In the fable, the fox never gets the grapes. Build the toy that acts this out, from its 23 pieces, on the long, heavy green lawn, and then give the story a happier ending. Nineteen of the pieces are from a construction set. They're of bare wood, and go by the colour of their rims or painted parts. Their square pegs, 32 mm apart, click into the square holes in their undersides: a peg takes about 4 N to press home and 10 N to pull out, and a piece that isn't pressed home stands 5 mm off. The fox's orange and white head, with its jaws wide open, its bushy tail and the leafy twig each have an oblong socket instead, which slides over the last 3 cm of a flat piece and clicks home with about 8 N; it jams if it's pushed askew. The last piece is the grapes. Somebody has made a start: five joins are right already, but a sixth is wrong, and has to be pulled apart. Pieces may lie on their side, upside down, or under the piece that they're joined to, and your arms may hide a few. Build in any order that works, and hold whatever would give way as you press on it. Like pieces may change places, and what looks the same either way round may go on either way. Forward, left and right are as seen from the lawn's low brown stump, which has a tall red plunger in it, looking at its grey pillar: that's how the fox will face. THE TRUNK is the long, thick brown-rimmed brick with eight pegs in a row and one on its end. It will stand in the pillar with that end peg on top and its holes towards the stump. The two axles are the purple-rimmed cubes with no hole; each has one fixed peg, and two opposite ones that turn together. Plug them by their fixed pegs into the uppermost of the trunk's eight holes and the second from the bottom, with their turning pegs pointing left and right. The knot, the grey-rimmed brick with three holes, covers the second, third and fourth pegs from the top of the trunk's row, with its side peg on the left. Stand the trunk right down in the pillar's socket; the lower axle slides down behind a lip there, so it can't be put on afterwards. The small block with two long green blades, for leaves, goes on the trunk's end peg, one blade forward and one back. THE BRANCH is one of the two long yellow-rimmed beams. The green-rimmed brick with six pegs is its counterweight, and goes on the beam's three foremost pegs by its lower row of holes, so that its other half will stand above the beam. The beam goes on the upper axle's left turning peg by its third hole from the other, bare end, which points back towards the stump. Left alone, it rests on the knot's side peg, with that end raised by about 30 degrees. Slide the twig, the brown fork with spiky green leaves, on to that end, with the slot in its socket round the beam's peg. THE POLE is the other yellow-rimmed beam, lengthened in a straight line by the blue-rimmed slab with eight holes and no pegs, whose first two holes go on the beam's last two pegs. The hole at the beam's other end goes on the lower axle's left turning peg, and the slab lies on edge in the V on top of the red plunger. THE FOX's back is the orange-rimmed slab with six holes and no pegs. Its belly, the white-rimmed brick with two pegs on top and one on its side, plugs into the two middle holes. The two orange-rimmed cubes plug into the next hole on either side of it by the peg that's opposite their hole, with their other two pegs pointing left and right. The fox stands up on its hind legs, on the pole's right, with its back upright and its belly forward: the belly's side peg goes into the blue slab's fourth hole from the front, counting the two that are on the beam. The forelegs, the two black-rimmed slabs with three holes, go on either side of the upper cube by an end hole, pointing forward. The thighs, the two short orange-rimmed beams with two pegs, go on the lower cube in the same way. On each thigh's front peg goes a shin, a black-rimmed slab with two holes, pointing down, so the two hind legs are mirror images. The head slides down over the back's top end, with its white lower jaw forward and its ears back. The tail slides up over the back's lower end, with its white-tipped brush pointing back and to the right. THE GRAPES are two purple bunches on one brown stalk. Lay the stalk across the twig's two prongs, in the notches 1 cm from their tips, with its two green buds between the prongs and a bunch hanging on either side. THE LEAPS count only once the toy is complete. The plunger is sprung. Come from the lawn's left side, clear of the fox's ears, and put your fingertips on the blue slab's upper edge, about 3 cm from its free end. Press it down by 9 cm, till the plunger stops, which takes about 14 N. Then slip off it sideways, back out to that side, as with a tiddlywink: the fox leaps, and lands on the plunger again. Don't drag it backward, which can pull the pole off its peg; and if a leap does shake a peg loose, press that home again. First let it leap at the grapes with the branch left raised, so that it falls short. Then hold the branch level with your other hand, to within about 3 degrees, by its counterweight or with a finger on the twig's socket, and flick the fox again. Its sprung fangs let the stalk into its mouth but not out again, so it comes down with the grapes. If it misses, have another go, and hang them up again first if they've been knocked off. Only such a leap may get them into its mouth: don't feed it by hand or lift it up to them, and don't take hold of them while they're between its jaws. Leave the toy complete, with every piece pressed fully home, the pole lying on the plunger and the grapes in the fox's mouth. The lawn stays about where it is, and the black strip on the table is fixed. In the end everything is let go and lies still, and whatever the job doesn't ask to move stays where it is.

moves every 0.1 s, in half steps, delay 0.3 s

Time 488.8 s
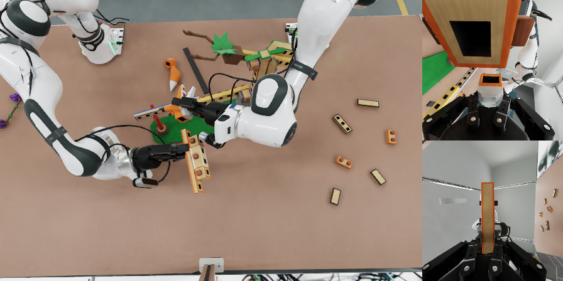C570 R485675308593463507537593506032e358646389 L471677347415532542462408494053e592623417

R502500497 L502514501
R502500497 L503512500
R502500497 L500508500
R502500497 L501506498
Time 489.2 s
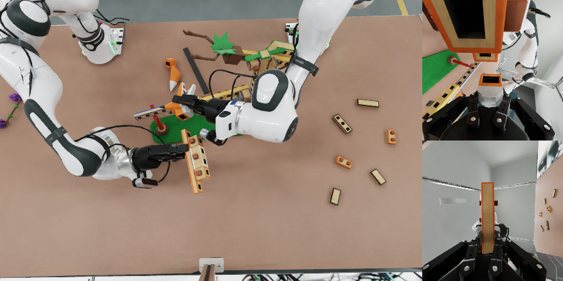C570 R485675308593463507537593506032e358646389 L471676348415533541462408494053e593621418

R502500497 L501506498
R502498497 L501506498
L500506500
L500506500
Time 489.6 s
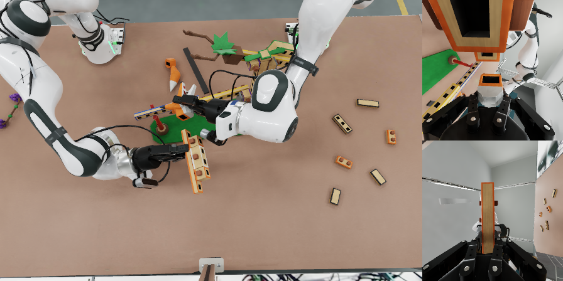C570 R485676308593463507536593507032e358646389 L472677348415533541462408494053e593621418

L500504500
hold
hold
R482506501 L507520500
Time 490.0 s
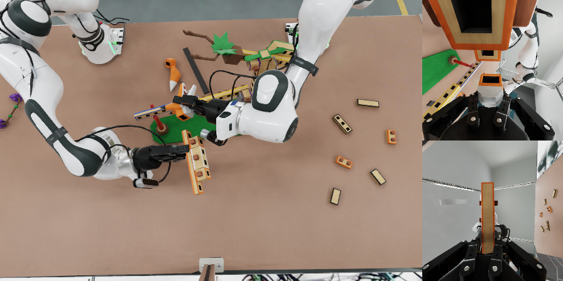C570 R485675308593463506537593507032e359646389 L472677348415533541461408494053e593621418

R464514501 L513536502
R440516500505500504490 L524560501494502501490
R419512502510498503490 L534576498490502503490
R429482512524494508490 L537558487478504503490
R446454522536490512490 L534536478466506505490
